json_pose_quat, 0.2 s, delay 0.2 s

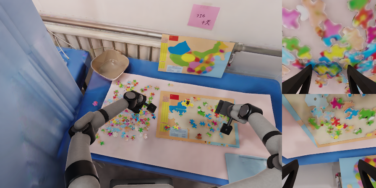R 402 -449 157, 39 -20 -90, 45 89 0, 89. L 506 6 14, 0 1 -100, -87 50 0, 52. Camera -3 6 1101, 49 -2 -87, -4 -100 0
{"right": {"position": [0.402, -0.449, 0.157], "rotation": [0.216, 0.227, 0.948, -0.052], "gripper": 0.089}, "left": {"position": [0.506, 0.006, 0.014], "rotation": [0.001, -0.501, 0.865, 0.003], "gripper": 0.052}}

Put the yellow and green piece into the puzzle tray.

{"right": {"rotation": [0.215, 0.227, 0.948, -0.052], "gripper": 0.090}, "left": {"position": [0.504, 0.006, 0.011], "rotation": [0.002, -0.498, 0.867, -0.001], "gripper": 0.044}}
